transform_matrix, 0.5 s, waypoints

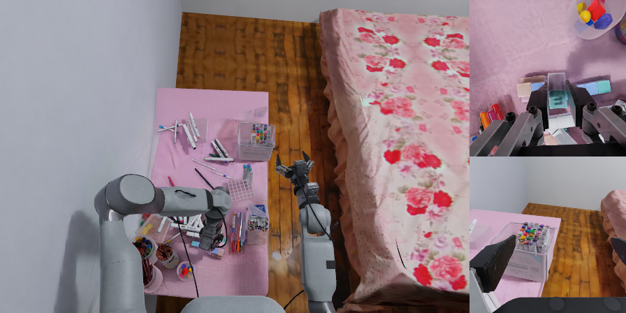R 663 -217 283, 96 14 -26, 15 -99 1, 100. L 337 99 75, -28 12 -95, 30 95 4, 19. Camera 77 -4 1336, 47 0 -88, 1 -100 0
right matrix: 0.252 0.147 0.956 0.663 0.046 -0.989 0.140 -0.217 0.967 0.009 -0.256 0.283; gripper: 0.100
left matrix: -0.914 0.298 -0.275 0.337 0.274 0.954 0.123 0.099 0.299 0.037 -0.953 0.075; gripper: 0.019

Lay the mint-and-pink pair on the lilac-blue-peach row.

left matrix: -0.915 0.294 -0.275 0.337 0.271 0.955 0.120 0.096 0.298 0.035 -0.954 0.072; gripper: 0.012
